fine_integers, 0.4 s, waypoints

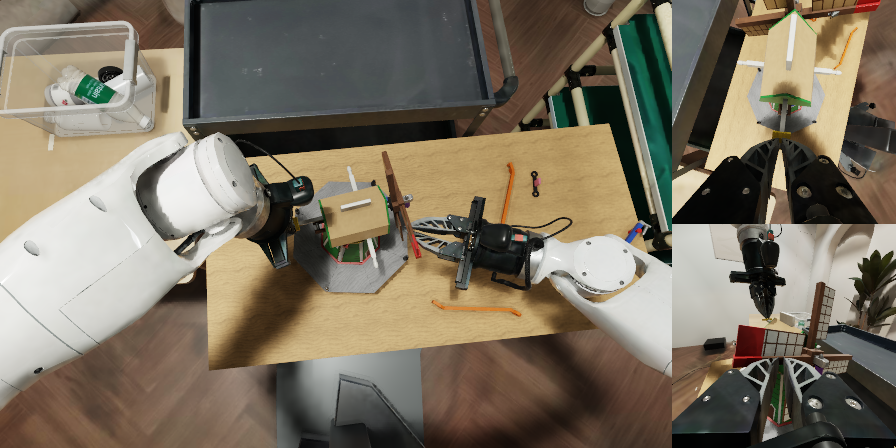R 442 -112 246, 30 93 -20, 95 -30 1, 2. L 457 93 267, 8 -25 -97, -95 -31 0, 1. Camera 308 22 861, 24 -1 -97, -4 -100 0
44151,-11175,24580,-15991,-11788,-13101,232,45703,9340,26668,24004,-17485,3134,103

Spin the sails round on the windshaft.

45711,-10075,27834,-15906,-11806,-13157,180,45711,9363,26664,24010,-17490,3127,184
